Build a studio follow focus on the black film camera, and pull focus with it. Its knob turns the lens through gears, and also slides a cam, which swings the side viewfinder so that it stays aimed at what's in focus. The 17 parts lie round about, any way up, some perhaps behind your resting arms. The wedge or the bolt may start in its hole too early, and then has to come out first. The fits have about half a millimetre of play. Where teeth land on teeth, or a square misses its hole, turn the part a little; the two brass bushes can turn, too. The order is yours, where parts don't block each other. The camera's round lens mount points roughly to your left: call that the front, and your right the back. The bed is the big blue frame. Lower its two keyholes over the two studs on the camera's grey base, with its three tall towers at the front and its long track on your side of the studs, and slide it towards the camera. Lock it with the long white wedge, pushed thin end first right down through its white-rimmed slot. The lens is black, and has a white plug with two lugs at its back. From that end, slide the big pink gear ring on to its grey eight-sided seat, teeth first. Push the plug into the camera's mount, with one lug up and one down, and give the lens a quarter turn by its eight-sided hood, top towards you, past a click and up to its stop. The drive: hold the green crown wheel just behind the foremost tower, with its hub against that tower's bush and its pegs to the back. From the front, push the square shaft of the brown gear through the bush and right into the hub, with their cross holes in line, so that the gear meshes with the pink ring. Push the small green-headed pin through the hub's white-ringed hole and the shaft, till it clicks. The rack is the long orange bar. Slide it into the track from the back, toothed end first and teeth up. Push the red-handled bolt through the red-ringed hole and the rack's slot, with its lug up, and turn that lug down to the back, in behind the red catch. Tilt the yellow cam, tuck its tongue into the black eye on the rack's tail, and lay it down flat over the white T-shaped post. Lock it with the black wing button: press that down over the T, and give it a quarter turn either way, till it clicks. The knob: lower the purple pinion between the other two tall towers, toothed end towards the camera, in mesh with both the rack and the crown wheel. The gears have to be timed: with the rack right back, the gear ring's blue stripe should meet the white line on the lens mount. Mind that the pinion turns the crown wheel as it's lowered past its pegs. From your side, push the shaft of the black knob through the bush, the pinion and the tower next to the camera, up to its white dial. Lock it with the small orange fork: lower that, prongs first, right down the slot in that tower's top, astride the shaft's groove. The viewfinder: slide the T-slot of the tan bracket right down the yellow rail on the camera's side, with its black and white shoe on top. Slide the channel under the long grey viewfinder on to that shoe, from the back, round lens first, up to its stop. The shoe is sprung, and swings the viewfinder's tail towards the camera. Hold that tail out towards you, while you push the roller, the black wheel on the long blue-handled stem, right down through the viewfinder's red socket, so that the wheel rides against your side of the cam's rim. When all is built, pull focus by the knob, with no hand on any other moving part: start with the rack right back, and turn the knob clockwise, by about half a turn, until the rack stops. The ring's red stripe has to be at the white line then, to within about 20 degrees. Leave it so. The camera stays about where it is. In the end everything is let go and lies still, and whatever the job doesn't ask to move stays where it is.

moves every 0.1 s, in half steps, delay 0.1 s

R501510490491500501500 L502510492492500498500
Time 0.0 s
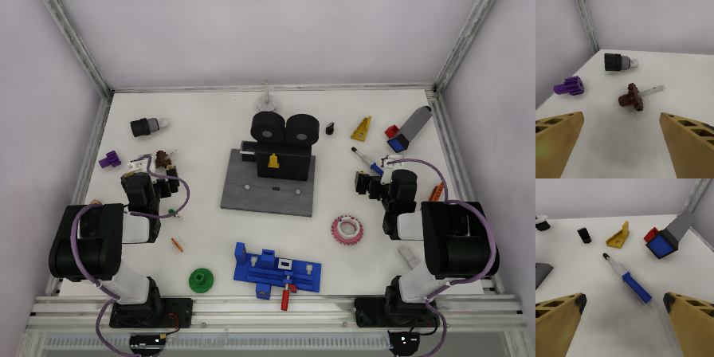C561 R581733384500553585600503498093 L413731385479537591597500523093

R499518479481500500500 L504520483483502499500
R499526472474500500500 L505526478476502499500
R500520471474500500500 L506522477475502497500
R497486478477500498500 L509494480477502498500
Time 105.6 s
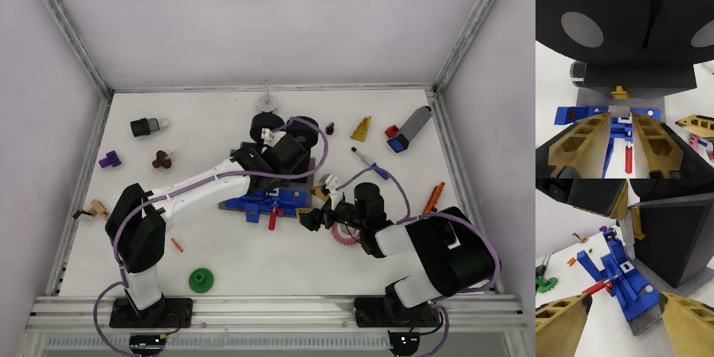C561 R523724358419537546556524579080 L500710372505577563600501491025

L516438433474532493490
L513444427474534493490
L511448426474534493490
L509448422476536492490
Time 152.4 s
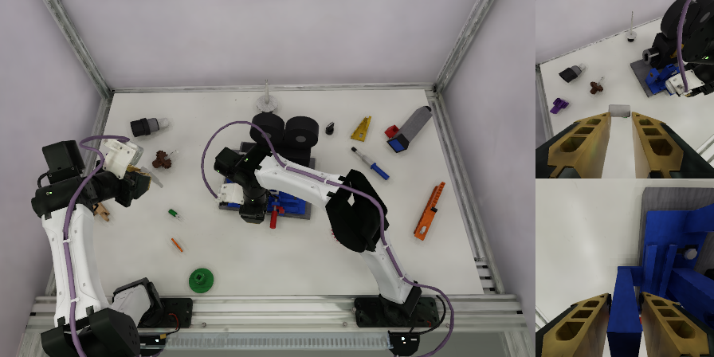C561 R492732353503600501514498599033 L426690357538565565587498451025

R493504497494496494500
R493514500494496494500
R496528498493496493500
R499536496493498493500
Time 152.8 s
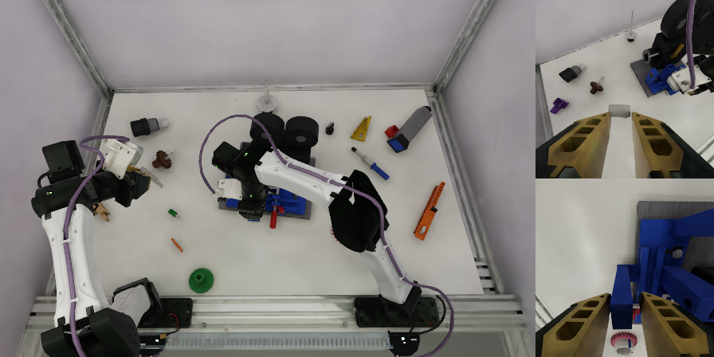C561 R491727354502600502514497599033 L426690357538565565587498451025

R499540496493498493500
R499540496493498493500
R499540496493496493500
R499540496493496493500
R499536496493498493467
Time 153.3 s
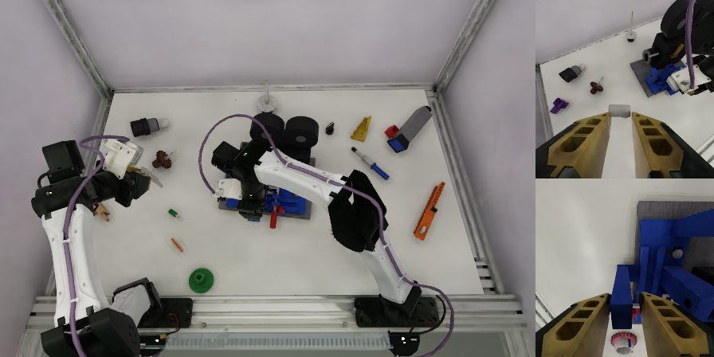C561 R491728354503600502514498599033 L426690357538565565587498451025

R498522497495498496467
R497506499500498500484
R497506499500498500483
R497506499500498500483
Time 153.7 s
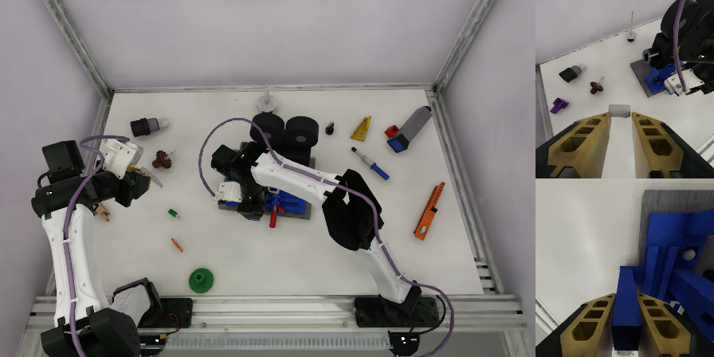C561 R491731353506600499514500599018 L426690357538565565587498451025

R497506499
R497506499
R497506499
R497506499
R497506499
R497504499
R497504499
R497504499
R498504501
R498504501
R500504500
R499504498
R500504500
R500504500
R505504497498500497490
R510506493497500495490
R513506491496500493490
R517506489495500492490
R517506489495500492490
R518506488495500492490
R515506490495506492490
R513506491495510492490
R513506491495510492490
R513506491495510492490
R517508489495506492490
R520508487496500493490
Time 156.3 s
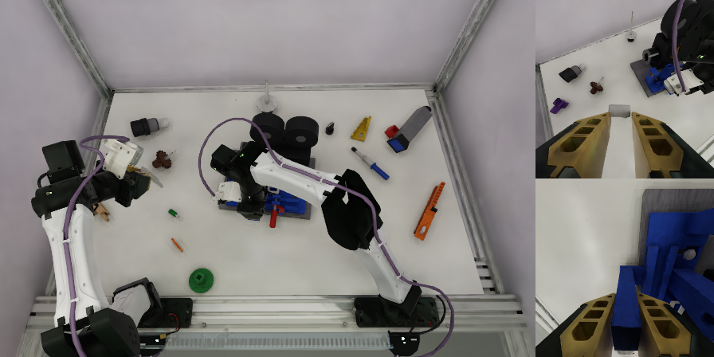C561 R491731353506600499514500599018 L426690357538565565587498451025

R523508485496498493490
R527508483496494493490
R527508483496496493490
R527508483495496492490
R525508486495502492490
